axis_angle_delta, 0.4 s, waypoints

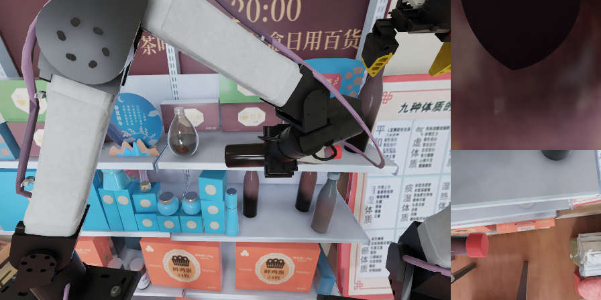R 279 -299 258, 46 -1 -89, -1 -100 0, 94. L 295 -82 64, 77 19 -61, -61 -7 -79, 60. Camera -152 -37 311, 87 13 -47, 13 -99 -3

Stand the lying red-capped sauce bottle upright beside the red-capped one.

right position: 0.0 0.0 0.0
left position: -1.4 -1.2 -6.6; rotation: -0.59 -0.64 0.49 29.8; gripper: 1.9
